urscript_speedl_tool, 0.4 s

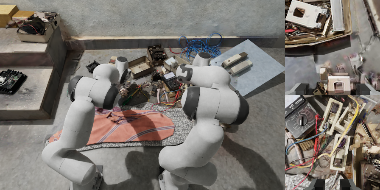R 357 933 713, 0 100 0, 98 0 -20, 17. L -136 1078 807, -9 99 -5, 52 9 85, 60. Camera 1141, 2 83 56, 100 -3 0

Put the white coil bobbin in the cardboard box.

speedl(in_tool([0.000, 0.000, 0.000, 0.00, 0.00, 0.00]), a=5) # right
rq_move(194) # right
speedl(in_tool([-0.009, 0.008, 0.024, 0.01, -0.01, 0.01]), a=5) # left
rq_move(58) # left
